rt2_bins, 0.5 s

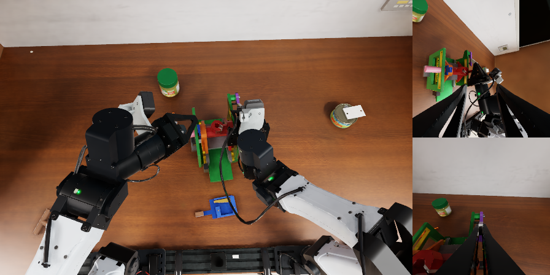R 380 -68 169, 96 7 -28, 7 -100 -1, 7. L 288 70 290, 61 -66 -44, 4 -53 84, 47. Camera 67 31 785, 36 0 -93, -2 -100 -1

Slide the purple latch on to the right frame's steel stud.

0 128 129 128 128 128 128 255 128 128 128 128 128 128 130
